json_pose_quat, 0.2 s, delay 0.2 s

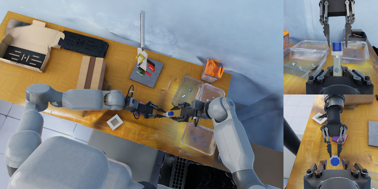R 385 -244 147, -9 55 -83, 99 13 -1, 43. L 383 -217 89, 13 -93 -36, -99 -13 0, 22. Camera 123 -169 1282, 26 9 -96, 31 -95 0
{"right": {"position": [0.385, -0.244, 0.147], "rotation": [0.223, -0.631, -0.719, -0.185], "gripper": 0.043}, "left": {"position": [0.383, -0.217, 0.089], "rotation": [0.372, 0.620, -0.543, 0.427], "gripper": 0.022}}

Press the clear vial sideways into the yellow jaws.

{"right": {"position": [0.419, -0.235, 0.227], "rotation": [0.250, -0.650, -0.666, -0.268], "gripper": 0.044}, "left": {"position": [0.389, -0.204, 0.100], "rotation": [0.358, 0.632, -0.527, 0.441], "gripper": 0.000}}
